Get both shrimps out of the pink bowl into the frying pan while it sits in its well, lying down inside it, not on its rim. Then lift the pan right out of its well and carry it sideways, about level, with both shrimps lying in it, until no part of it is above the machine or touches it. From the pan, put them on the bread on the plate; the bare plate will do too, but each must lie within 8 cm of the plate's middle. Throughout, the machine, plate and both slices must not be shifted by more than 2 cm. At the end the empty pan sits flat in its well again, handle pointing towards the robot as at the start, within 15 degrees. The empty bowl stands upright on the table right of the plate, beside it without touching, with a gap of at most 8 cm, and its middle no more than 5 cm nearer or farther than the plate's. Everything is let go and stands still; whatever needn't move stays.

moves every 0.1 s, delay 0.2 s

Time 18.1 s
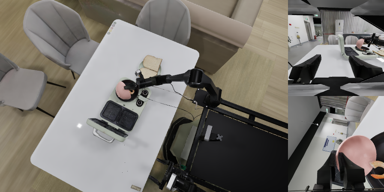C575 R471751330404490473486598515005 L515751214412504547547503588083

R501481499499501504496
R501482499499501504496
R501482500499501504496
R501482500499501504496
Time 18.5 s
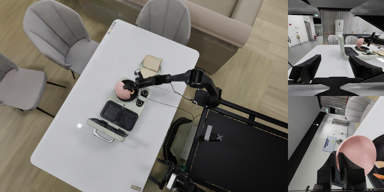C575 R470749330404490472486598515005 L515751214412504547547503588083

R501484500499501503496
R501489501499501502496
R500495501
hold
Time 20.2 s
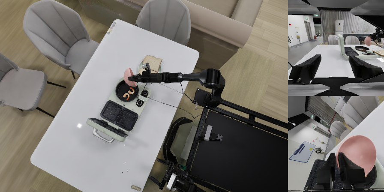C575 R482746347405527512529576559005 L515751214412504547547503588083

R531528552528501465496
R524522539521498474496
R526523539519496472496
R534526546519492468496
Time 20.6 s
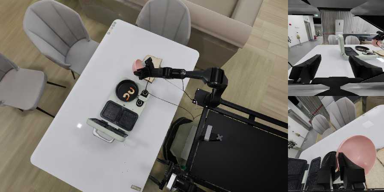C575 R490752359417551525550547573005 L515751214412504547547503588083

R545530557521488462496
R555534563518482460496
R561536562514479459496
R565536561511475460496
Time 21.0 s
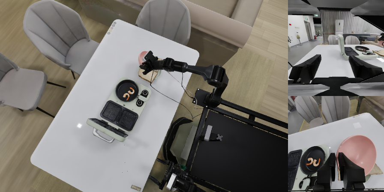C575 R501755373433569529552516584005 L515751214412504547547503588083

R567535559508473462496
R569536558505471467496
R570538555503470470496
R562550544501470476496
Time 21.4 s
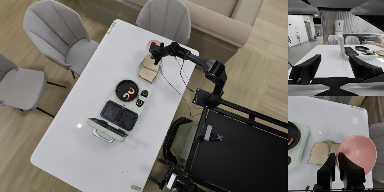C575 R519760393454585524528488595005 L515751214412504547547503588083

R554561532498471481496
R539565516496475487496
R530565504494478490496
R522557497494483493496
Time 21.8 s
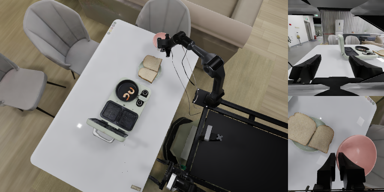C575 R536769409464592517493479597005 L515751214412504547547503588083

R518550495494486494496
R516542493493490494496
R515536492493493494496
R515529490492496494496
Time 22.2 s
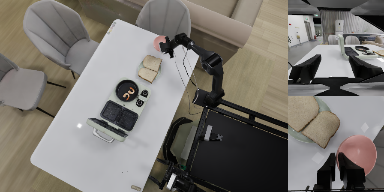C575 R540781411463592511473478594005 L515751214412504547547503588083

R514525490492498495496
R514522489491500495496
R513522489491500494496
R513522489491500494496
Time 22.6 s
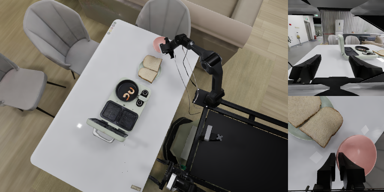C575 R540784411463592510468477592005 L515751214412504547547503588083

R513522489491500494496
R512518490492500495496
R509511492495500496496
R505505495497500498496
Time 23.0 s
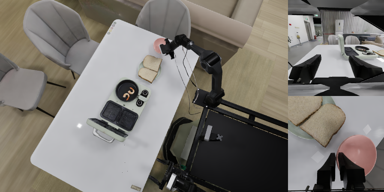C575 R542787410465593507468481593005 L515751214412504547547503588083

R502502497
R502501498
hold
hold
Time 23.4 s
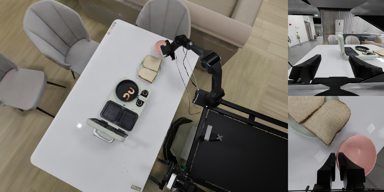C575 R543789408467594503468485593005 L515751214412504547547503588083

hold
hold
R500499501500500500530
R500499500500500500530
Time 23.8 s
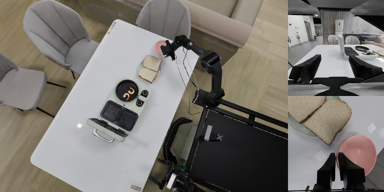C575 R543789408467594503468486593005 L515751214412504547547503588083

R500499500500500500521
hold
hold
hold
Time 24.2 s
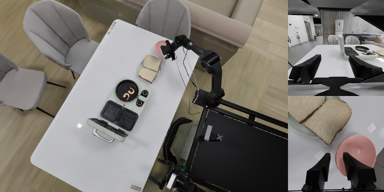C575 R544789408467594503468486594034 L515751214412504547547503588083

hold
R502483500
R505467500
R508443498503501502500
R509426495505502504500
R490433479505505512500
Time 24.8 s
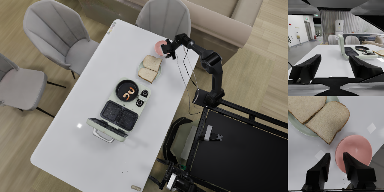C575 R545781408467594503468486593034 L515751214412504547547503588083

R471447464504509519500
R453472449500511523500
R441489441497511525500
R438497439495512526500
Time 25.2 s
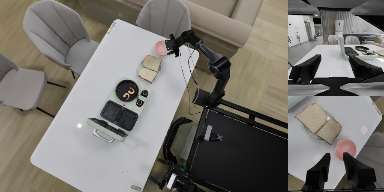C575 R543763401457590510476477594034 L515751214412504547547503588083

R439499440495512526500
R443497439496514526508
R448495438497515526508
R456493436497516526511
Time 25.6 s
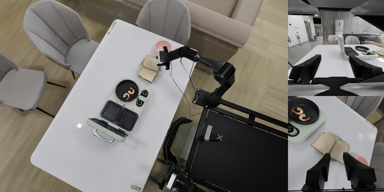C575 R522763376435575512493478597037 L515751214412504547547503588083

R462491435498517525507
R473491434498517526511
R482491432499518526508
R494491430498517527509
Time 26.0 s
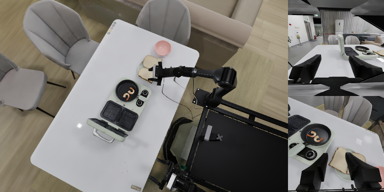C575 R511763354422560518509483598049 L515751214412504547547503588083

R503489431500517526506
R515497436500519523505
R522506438501519520500
R523514454502516516500
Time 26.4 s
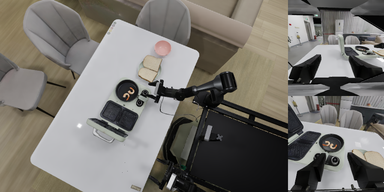C575 R510762325413539531531495595061 L515751214412504547547503588083

R519516467504513513500
R510507485506508509500
R503499494507504507500
R498492499508501506500
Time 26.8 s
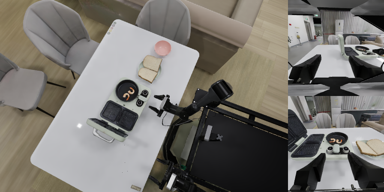C575 R517769311416533543546503588062 L515751214412504547547503588083

R496491499508499505500
R496491499508499505500
R495491499508499505500
R496491499507499505500
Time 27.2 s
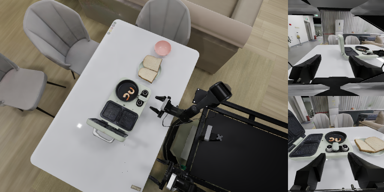C575 R518769312417532545548503588062 L515751214412504547547503588083

R497491499505499504500
R498494499503499503500
R499497500
hold
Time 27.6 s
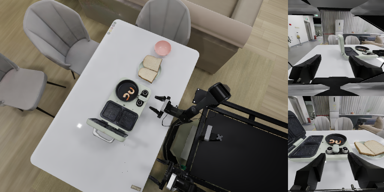C575 R517767311415526546547499588062 L515751214412504547547503588083

hold
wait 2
R491505504501501501494
R482510508501502503494
R474515512501502504500
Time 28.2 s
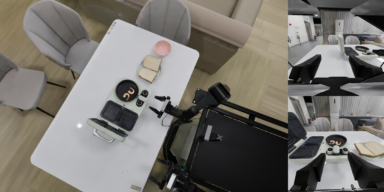C575 R517767311415525545547499588061 L515751214412504547547503588083

R471517517501502505500
R472513518501501504500
R474508518
R480502515
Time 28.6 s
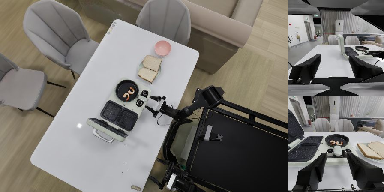C575 R509774314414522546547498588057 L515751214412504547547503588083

R485500511
R492499507
R496498505
R498496504
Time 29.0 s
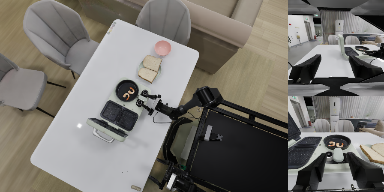C575 R502777318414520546547498588057 L515751214412504547547503588083

R499495504
R499495505
R499495505
R499496504
R500495502
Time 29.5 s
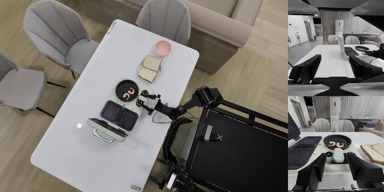C575 R502777318414520546547498588057 L515751214412504547547503588083

R500496501
R500496501
R500497501
R500498501
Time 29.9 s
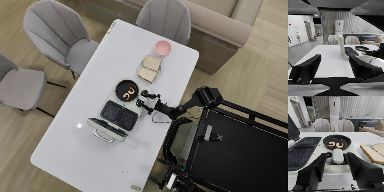C575 R502776318414520547547498588057 L515751214412504547547503588083

hold
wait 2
R501502501500501500494
R501504503500501500494
R501504503500500500489
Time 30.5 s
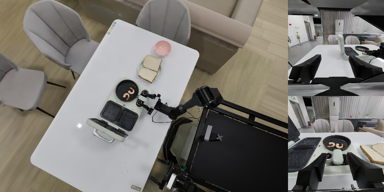C575 R502776319414520547548499588054 L515751214412504547547503588083

R501503502500500500491
R501503501501500499495
R501503499
R501503499
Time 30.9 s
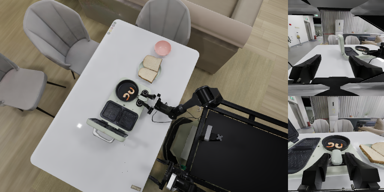C575 R502776319415520548549501587043 L515751214412504547547503588083

R501503499
R501503499501499499460
R501503499501499499460
R501503499501499499471
R501503499501499499471
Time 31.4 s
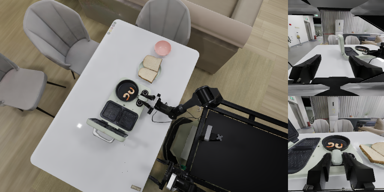C575 R502776319415520548549501587030 L515751214412504547547503588083

R501503499501499499471
R501503500
R500503500
R500502500
R500502500
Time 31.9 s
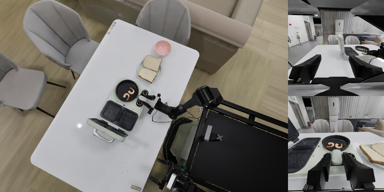C575 R502776319414520547548500588031 L515751214412504547547503588083

R500502500
R500502500
R500502500
R500502500
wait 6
R500496500
R500490500
R500478500
R501466501
R507453509499503501490
R512442518499505504490
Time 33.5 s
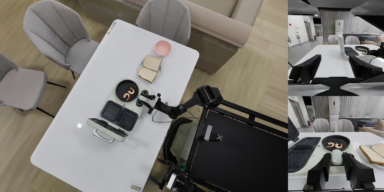C575 R502775319414522547548498588031 L515751214412504547547503588083

R521448535500510506490
R527459552501515508490
R530471561501518508490
R531475563502518508490
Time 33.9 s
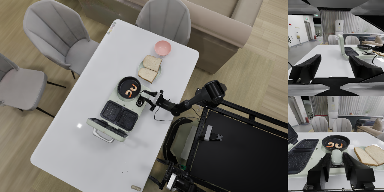C575 R508766327418527551552497585031 L515751214412504547547503588083

R531475563502518508490
R531474562502517509490
R527475551502514509490
R523476539502511509490
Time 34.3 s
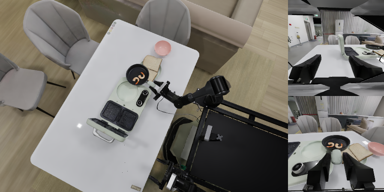C575 R519765347429528565567496575031 L515751214412504547547503588083

R512476522503506508490
R504476511504504508490
R499477505504502508490
R498478504504502508490
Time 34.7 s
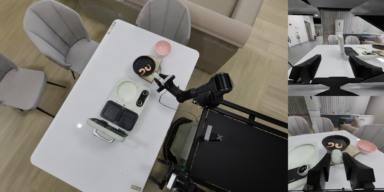C575 R526765355434528570573497569031 L515751214412504547547503588083

R498478504504502507490
R498478504504502507490
R498481503503501506490
R497486501502501505490
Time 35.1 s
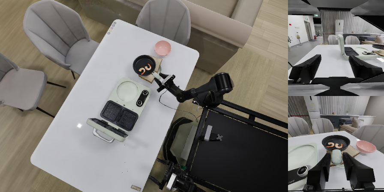C575 R526763356434526571573498568031 L515751214412504547547503588083

R497492500501500503490
R498497500
hold
hold
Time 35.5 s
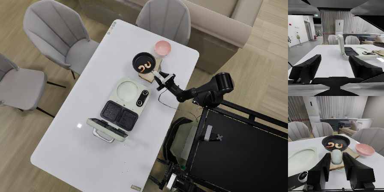C575 R525759357434521572574500567031 L515751214412504547547503588083

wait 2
R500503495494500504490
R501506491489501508490
R499504481482500515490
R497502473478499519490
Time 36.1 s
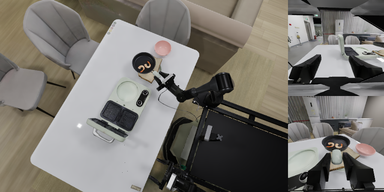C575 R525759356434521572574503567031 L515751214412504547547503588083

R496501469475499521490
R495502468475498522490
R497502475474500521490
R499501481475501521490
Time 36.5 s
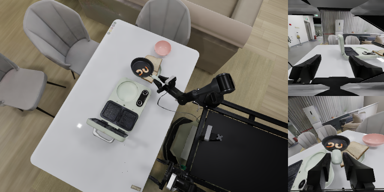C575 R523758349429521567570535563031 L515751214412504547547503588083

R502502493476503520490
R505503501476504520490
R508505507477505518490
R509505511478506517490
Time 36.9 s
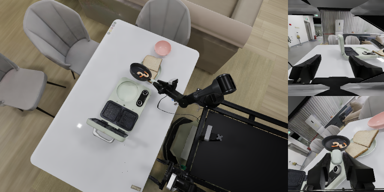C575 R522758343425521563558567547031 L515751214412504547547503588083

R509507512479506516490
R509509512480506515490
R510509511481506515490
R510508511482505514490
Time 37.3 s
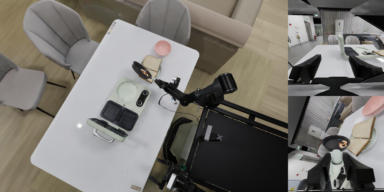C575 R525758346426520564543587523031 L515751214412504547547503588083

R511506511483505513490
R511504511484505513490
R510505510485505512490
R510506510486505511490
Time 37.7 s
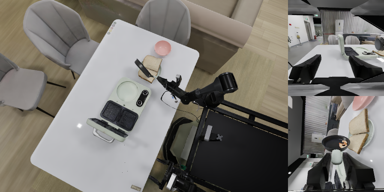C575 R528759350427520565525597499031 L515751214412504547547503588083

R511507509486505511490
R511507509486505511490
R512507509486505511490
R512507510487506511490
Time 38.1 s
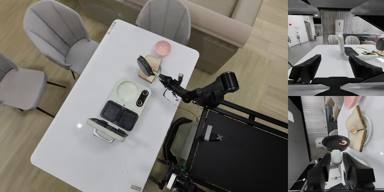C575 R530759353427520566509598481031 L515751214412504547547503588083

R512507509488505510490
R511507508489505509490
R509505506493504505490
R506505505497503501490
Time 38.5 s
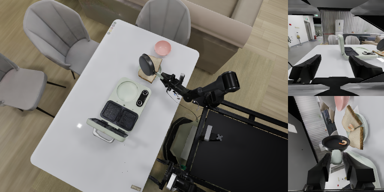C575 R533760355428520567494594466031 L515751214412504547547503588083

R505505504
R505505504
R505506503
R505506503
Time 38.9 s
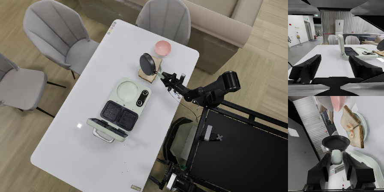C575 R533759355429520567490592463031 L515751214412504547547503588083

R504506503
R503504503
R502503502
R501503501
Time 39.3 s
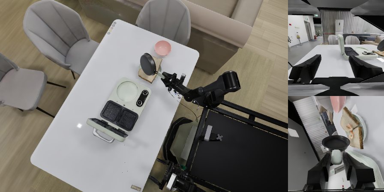C575 R534760356429520568491592463031 L515751214412504547547503588083

hold
hold
hold
hold
